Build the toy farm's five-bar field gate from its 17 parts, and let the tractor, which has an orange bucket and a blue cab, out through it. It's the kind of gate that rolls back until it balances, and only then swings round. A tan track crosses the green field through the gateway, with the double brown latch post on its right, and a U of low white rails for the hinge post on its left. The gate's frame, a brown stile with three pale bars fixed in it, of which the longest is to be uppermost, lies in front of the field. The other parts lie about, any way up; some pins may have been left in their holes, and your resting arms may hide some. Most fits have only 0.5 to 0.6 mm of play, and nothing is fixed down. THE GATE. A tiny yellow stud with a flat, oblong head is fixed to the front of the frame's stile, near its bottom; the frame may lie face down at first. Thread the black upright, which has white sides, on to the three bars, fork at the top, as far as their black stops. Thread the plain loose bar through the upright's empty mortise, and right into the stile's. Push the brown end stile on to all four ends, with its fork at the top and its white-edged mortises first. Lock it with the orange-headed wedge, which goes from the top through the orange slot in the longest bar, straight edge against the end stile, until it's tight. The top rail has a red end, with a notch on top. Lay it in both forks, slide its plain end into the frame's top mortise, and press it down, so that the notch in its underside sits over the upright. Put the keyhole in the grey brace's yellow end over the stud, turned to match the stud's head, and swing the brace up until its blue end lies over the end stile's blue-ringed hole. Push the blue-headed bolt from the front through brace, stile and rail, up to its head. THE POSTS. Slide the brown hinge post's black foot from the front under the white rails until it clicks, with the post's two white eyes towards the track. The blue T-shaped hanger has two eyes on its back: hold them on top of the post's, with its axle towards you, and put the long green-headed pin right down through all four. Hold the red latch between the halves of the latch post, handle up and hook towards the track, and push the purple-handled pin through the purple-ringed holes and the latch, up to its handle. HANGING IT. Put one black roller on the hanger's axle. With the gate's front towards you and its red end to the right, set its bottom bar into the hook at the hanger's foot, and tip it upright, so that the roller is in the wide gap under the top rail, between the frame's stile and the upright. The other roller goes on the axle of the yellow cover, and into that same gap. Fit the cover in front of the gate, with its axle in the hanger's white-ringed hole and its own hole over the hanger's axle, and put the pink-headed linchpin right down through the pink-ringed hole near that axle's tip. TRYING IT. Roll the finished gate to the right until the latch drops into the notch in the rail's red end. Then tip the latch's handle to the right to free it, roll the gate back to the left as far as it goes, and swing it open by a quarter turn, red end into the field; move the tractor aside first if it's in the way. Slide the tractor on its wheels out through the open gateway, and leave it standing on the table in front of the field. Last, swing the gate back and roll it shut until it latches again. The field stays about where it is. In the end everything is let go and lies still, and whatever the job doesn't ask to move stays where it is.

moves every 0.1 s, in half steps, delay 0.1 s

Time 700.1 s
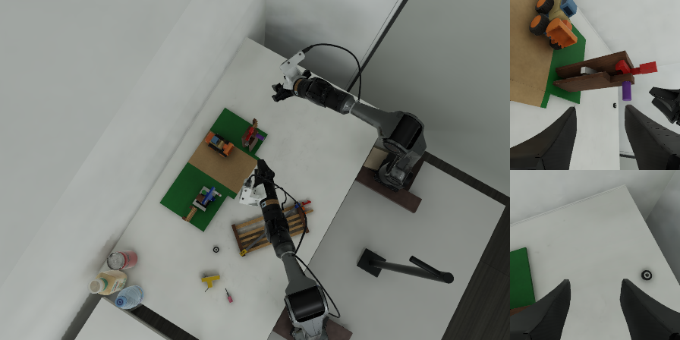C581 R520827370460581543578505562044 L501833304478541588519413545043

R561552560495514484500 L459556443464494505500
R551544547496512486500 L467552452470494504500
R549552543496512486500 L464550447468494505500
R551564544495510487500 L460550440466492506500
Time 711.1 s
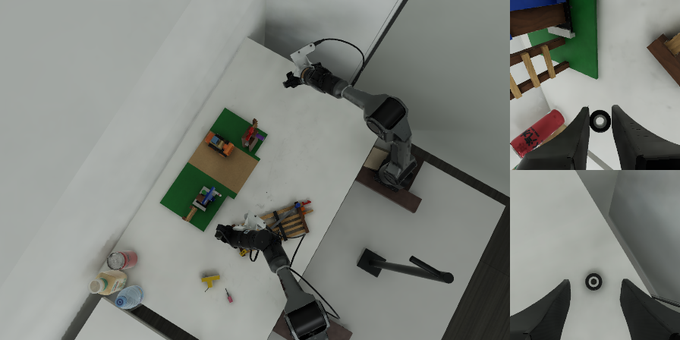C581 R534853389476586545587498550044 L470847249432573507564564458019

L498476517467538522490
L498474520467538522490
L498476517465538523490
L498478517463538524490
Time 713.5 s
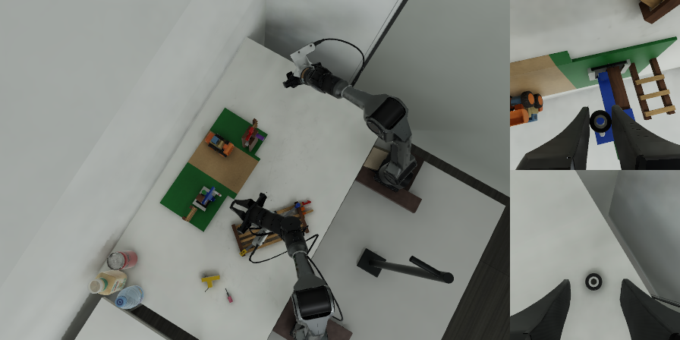C581 R534853389476586545587498550044 L481845273423553536447479418019

L471462510498500517490
L471462510499500514490
L468464509499500514490
L472464507501498513490
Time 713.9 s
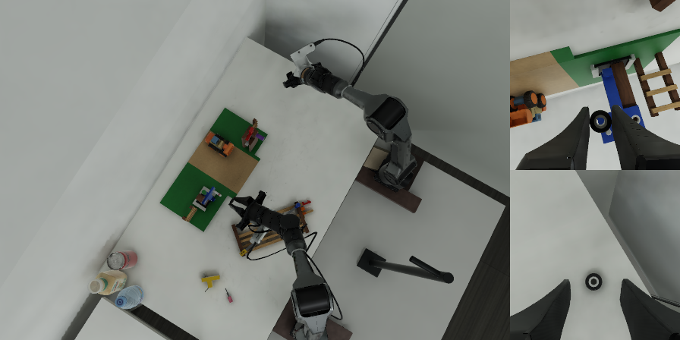C581 R534853389476586545587498550044 L480845275423552537445477419019

L476464503501498513490
L481464499501498513490
L483464498503498512490
L482462497504496514490
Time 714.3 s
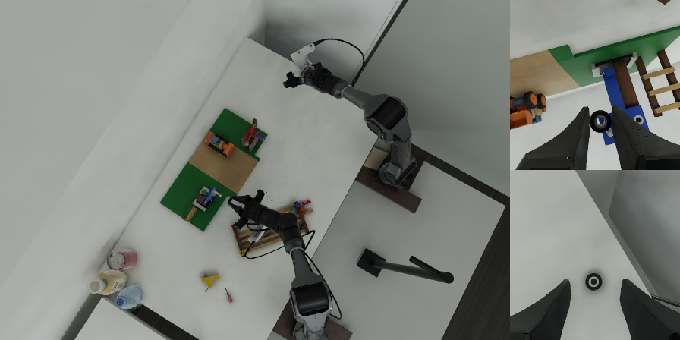C581 R534853389476586545587498550044 L479845276423552537445476420019

L482462497504496514490
L482466497503496512490
L486472496503496510490
L491478496503498505490
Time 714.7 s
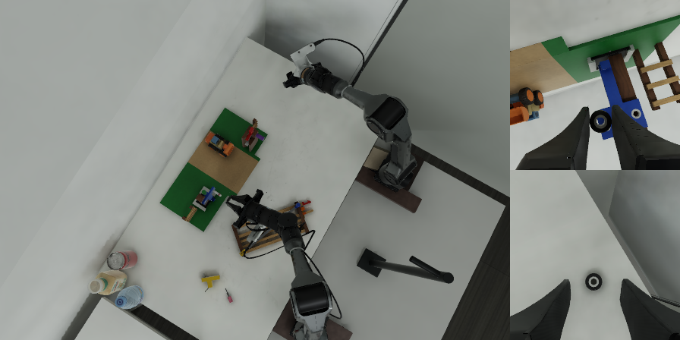C581 R534853389476586545587498550044 L478843276421549537446474420019

L496486498
L499494498
hold
hold
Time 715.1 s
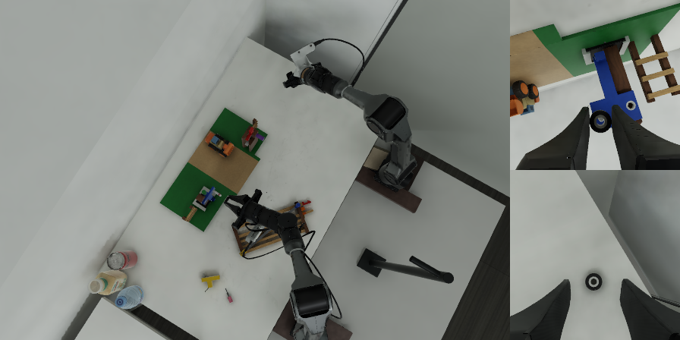C581 R534853389476586545587498550044 L477841276420547537447474419019

hold
L498502501
L494500501
L490500503
L490500506
L493502509
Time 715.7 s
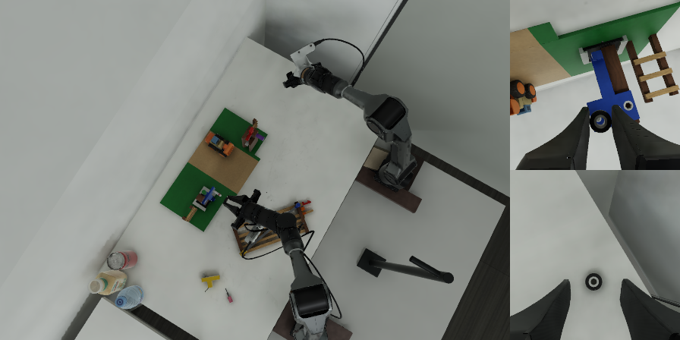C581 R534853389476586545587498550044 L476840276420547537448474419019

L498504508
L501506506
L503508505
L504510507
L504508507
L503508505
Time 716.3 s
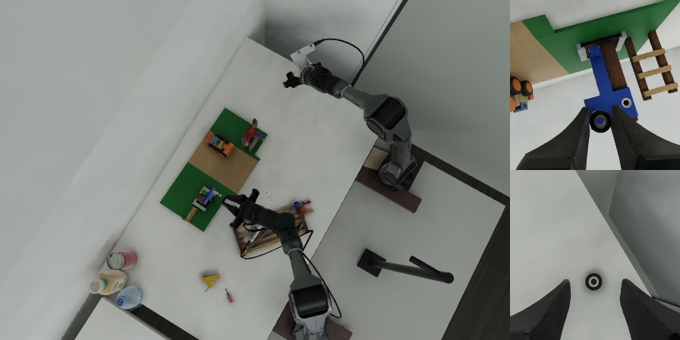C581 R534853389476586545587498550044 L475839276419547537448475418019

L503508505
L502506503
hold
hold
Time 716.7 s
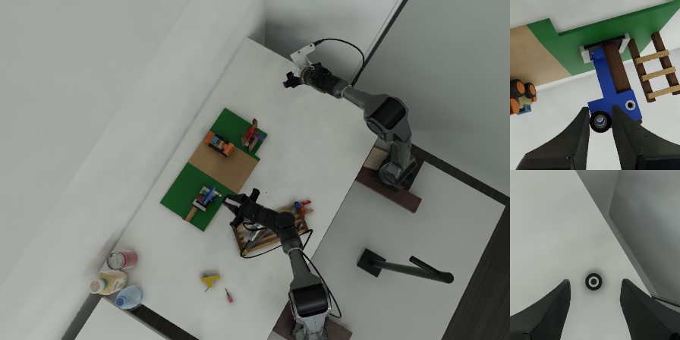C581 R534853389476586545587498550044 L475840277420547537447474419019

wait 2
L496500500
L492500502
L494500501
L496498500
hold
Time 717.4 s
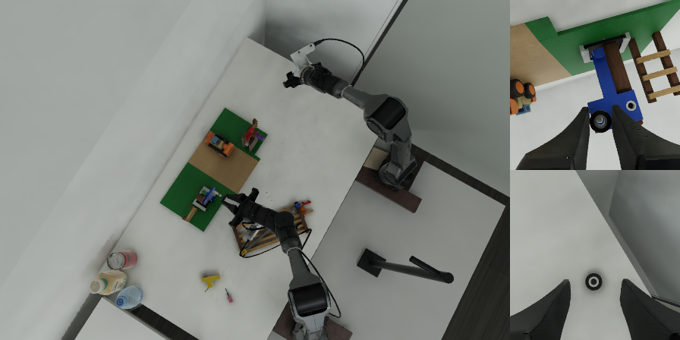C581 R534853389476586545587498550044 L474840277420547537447475419019

hold
L497500502
L493500504
L493500504
L492500502
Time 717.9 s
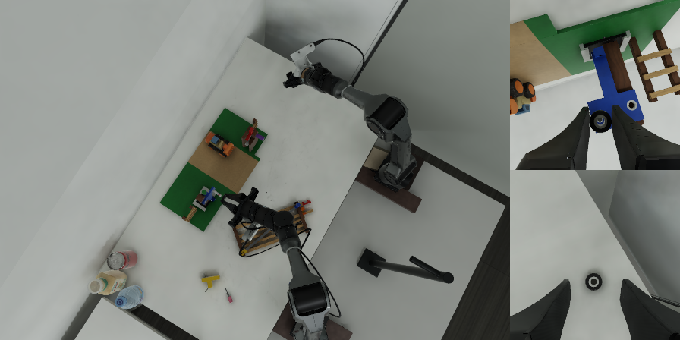C581 R534853389476586545587498550044 L474840278420547537447475419019

L494500501
hold
hold
hold
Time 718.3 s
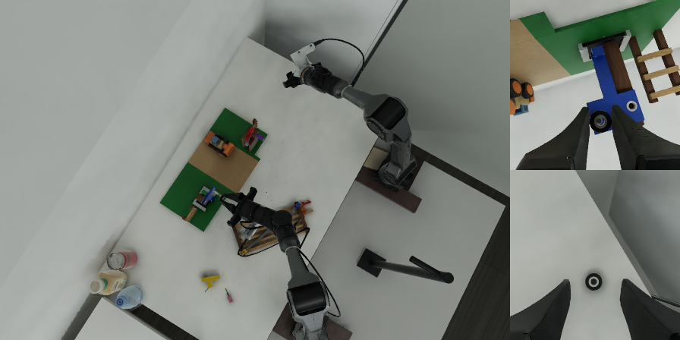C581 R534853389476586545587498550044 L473840278420547537447474419019

hold
L501498502
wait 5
L499500503
L498500504
L496502505
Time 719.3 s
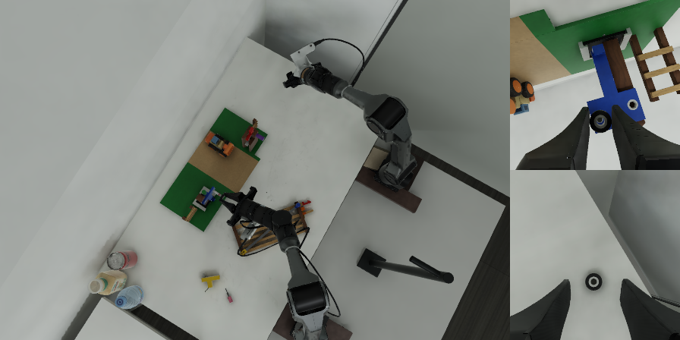C581 R534853389476586545587498550044 L473840278420547537447474419019

L496504505
L497502502
L496502500
hold
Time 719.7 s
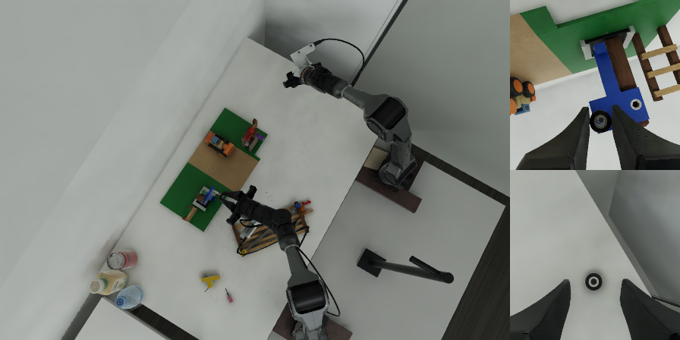C581 R534853389476586545587498550044 L473840279420547538447474420019

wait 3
L497500499
L494500501
L495500503
hold
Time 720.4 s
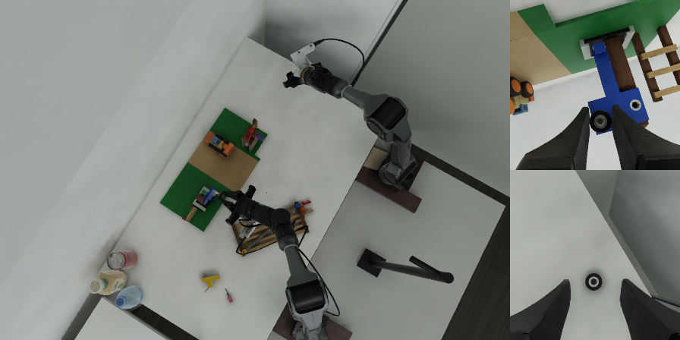C581 R534853389476586545587498550044 L472840279420547537447474419019

hold
hold
hold
L500500500500500500514
L500500500500500500508
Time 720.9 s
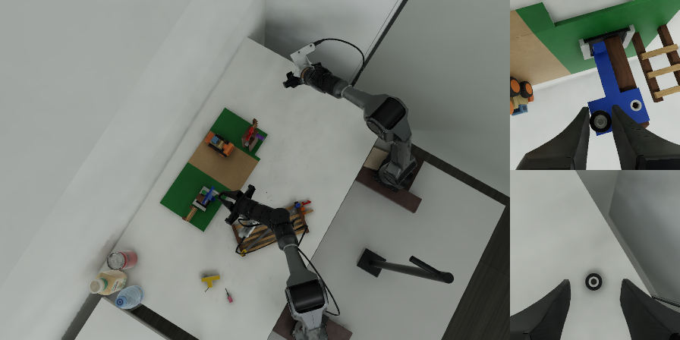C581 R534853389476586545587498550044 L471840280420547537447474419020

L500500500500500500506
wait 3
L507500496
L516500491
L520502486
L522502482
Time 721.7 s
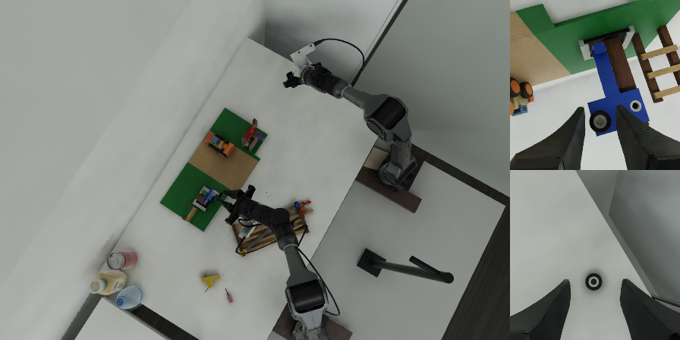C581 R534853389476586545587498550044 L472841279420548537447474419027

L517498485
L510494489
L505492492499498503483
L503492494499498503483
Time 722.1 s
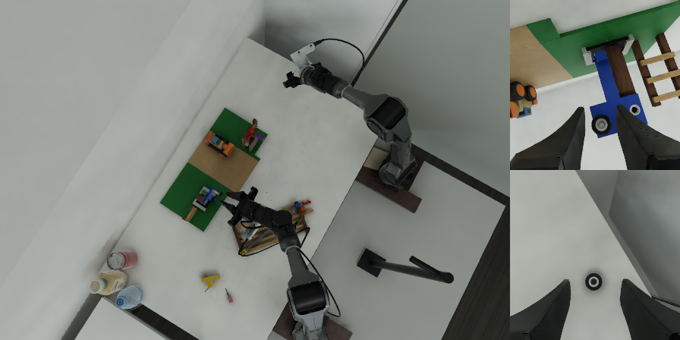C581 R534853389476586545587498550044 L474842278421549537446475419023

L503492494500498504491
L503494494
L501498495
hold
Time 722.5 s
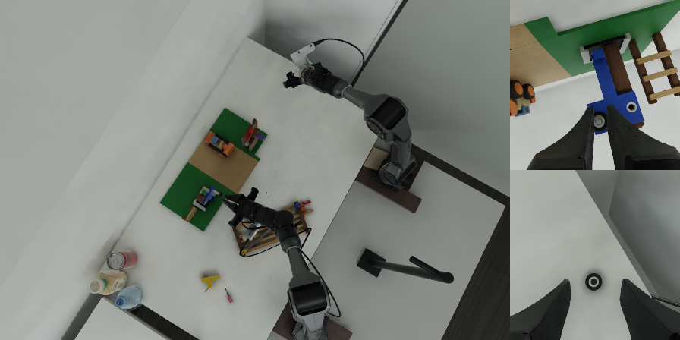C581 R534853389476586545587498550044 L474841277420548537448474419010

L495500503
L491500508
L486500511
L482500513
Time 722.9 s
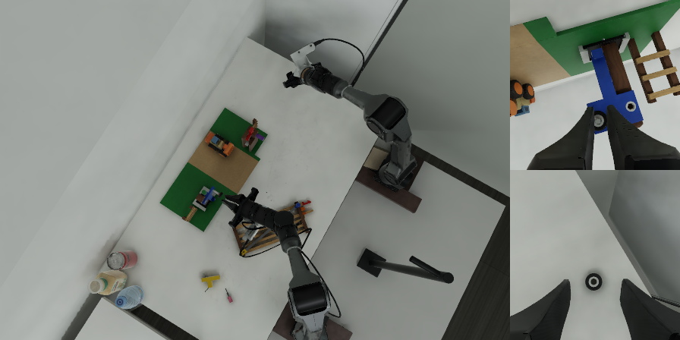C581 R534853389476586545587498550044 L474841277420547537448474419010

L481502516
L479504515
L479506515
L480506517
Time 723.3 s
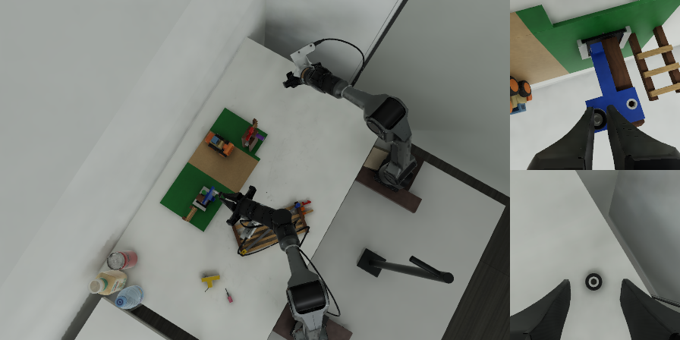C581 R534853389476586545587498550044 L472840279419546536448474418010

L480508517
L477508516
L476508510
L474508506
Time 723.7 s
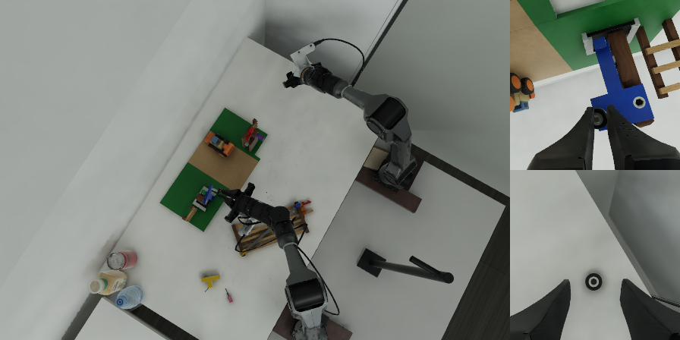C581 R534853389476586545587498550044 L471840282420546538447474419010

L483510494
L492510486
L503510477498496497523
L512510472496496498523
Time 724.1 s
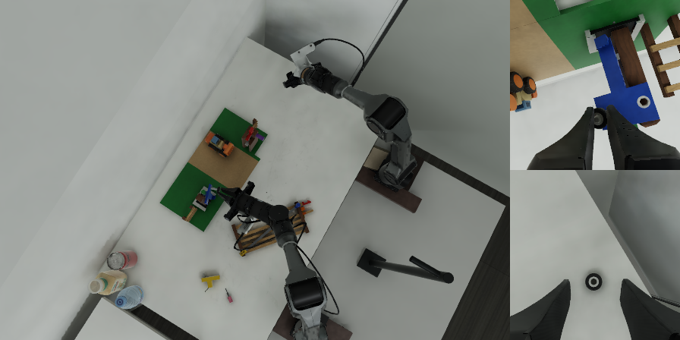C581 R534853389476586545587498550044 L471840282420547539446474420016

L519506473499496498512
L518500480
L520498486
L514500492
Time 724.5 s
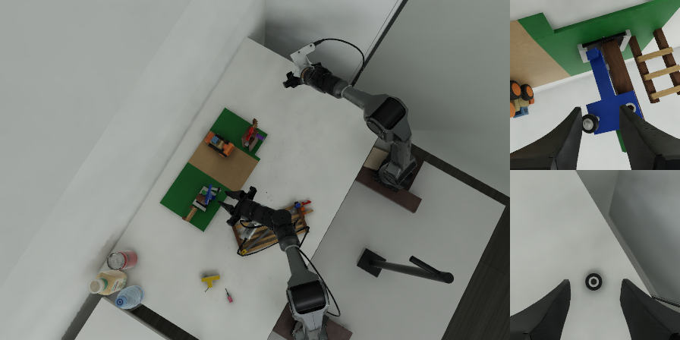C581 R534853389476586545587498550044 L473841278420547537447473419032

L511500491
L511502491
L514502489
L514502489
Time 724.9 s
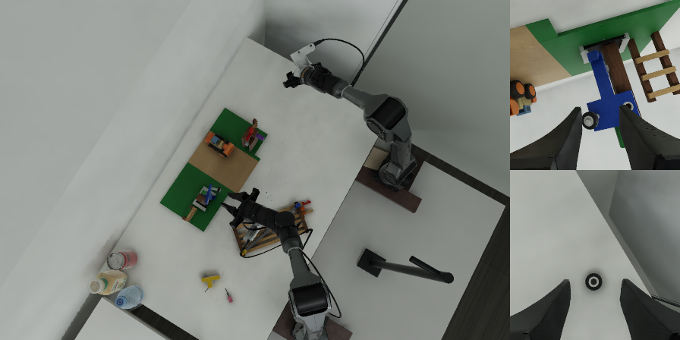C581 R534853389476586545587498550044 L475841277420547537447474419032

L509502492
L504502495
hold
hold
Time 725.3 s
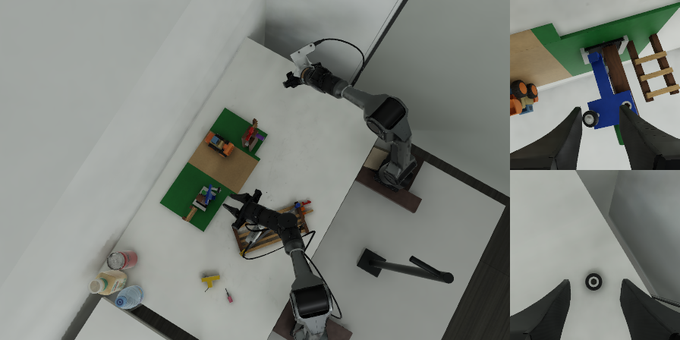C581 R534853389476586545587498550044 L477840276420547537447474419032

L501504497
L501504497
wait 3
L495502508
L491502517
L487502526
L485502530
L483504531
L483504531
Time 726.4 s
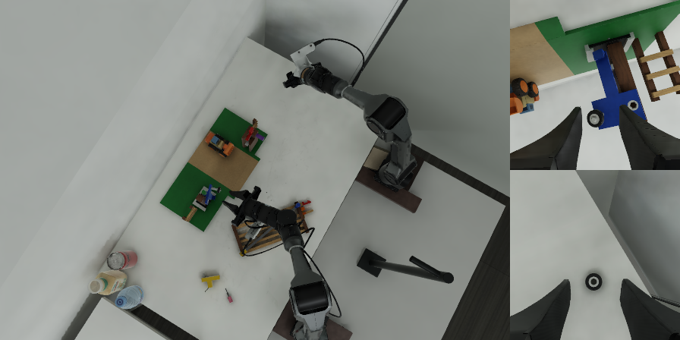C581 R534853389476586545587498550044 L476841278420547537448475419032

L487502522
L489500513
L493500509500502500477
L493500509500502500477
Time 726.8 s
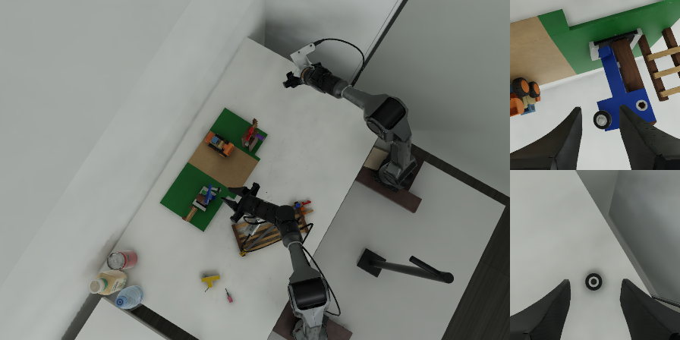C581 R534853389476586545587498550044 L475841281420547536448474419027

L492500507500502500488
L493500509
L495498508
L500498507
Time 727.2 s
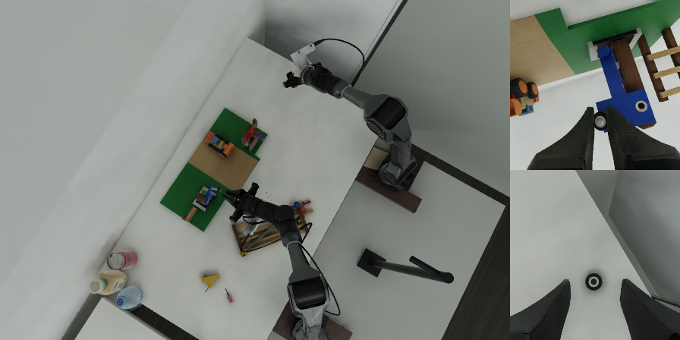C581 R534853389476586545587498550044 L474841281419547536448474419010

L494500506
L488500507
L482500506
L482498506
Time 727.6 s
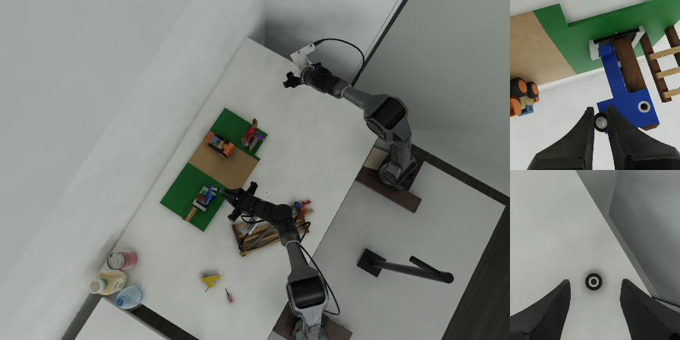C581 R534853389476586545587498550044 L473841282420547536448474419010

L482498506
L482498508
L482498508
L481498507
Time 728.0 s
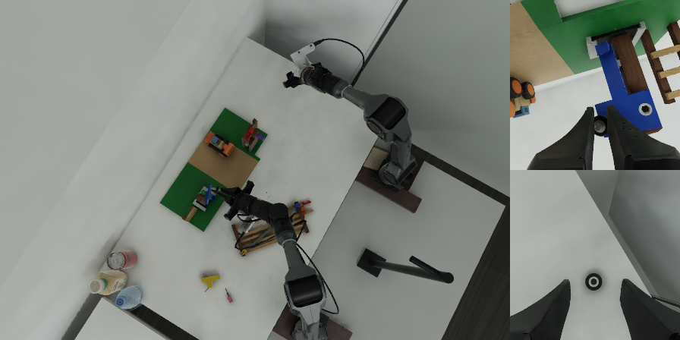C581 R534853389476586545587498550044 L471842283420548537447474419010

L481496504
L486496504
L500494500
L513494499
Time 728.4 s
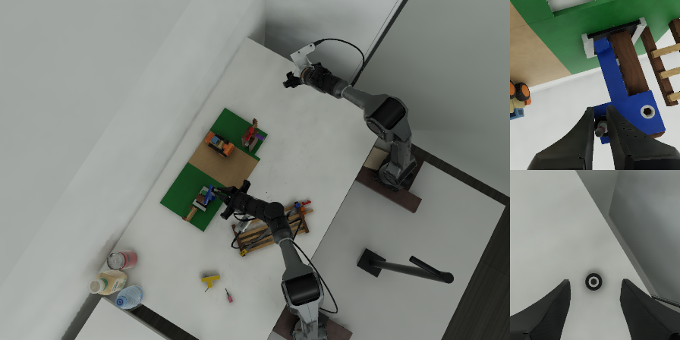C581 R534853389476586545587498550044 L467842283420548536448474419010

L527494495500500500523
L533494490500500500523
L540494488500500500512
L536492486
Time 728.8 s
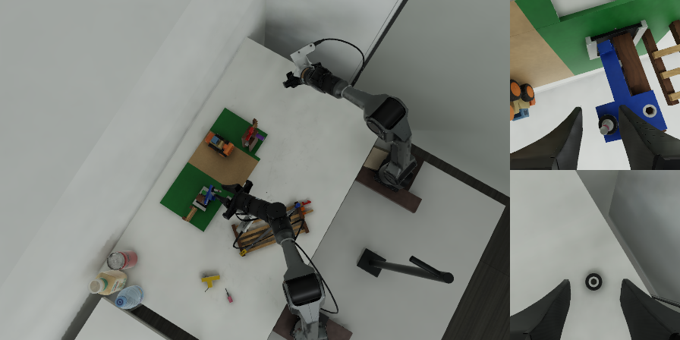C581 R534853389476586545587498550044 L470842283420548537447473420032

L529492485
L520492486
L518494487
L518494487
